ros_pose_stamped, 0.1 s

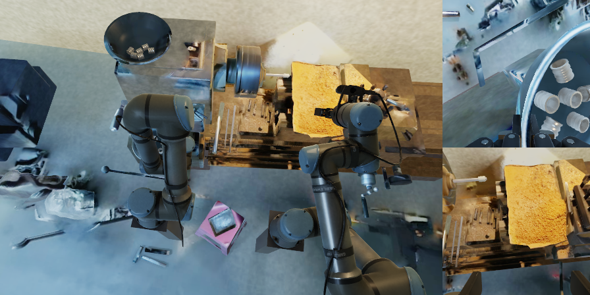R 371 -367 1294, 51 1 -86, 0 -100 -1, 88. L 331 307 771, 16 44 -89, 30 83 46, 10. Camera -218 -43 2305, 37 5 -93, 14 -99 0
right_pose: {position: {x: 0.3708, y: -0.3671, z: 1.2936}, orientation: {x: -0.965, y: 0.001, z: -0.263, w: 0.006}}
right_gripper: {position: 0.0876}
left_pose: {position: {x: 0.3309, y: 0.3072, z: 0.7706}, orientation: {x: 0.166, y: 0.957, z: 0.234, w: 0.041}}
left_gripper: {position: 0.0098}

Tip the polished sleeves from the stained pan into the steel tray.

left_pose: {position: {x: 0.3267, y: 0.3070, z: 0.7908}, orientation: {x: 0.166, y: 0.955, z: 0.243, w: 0.042}}
left_gripper: {position: 0.0000}
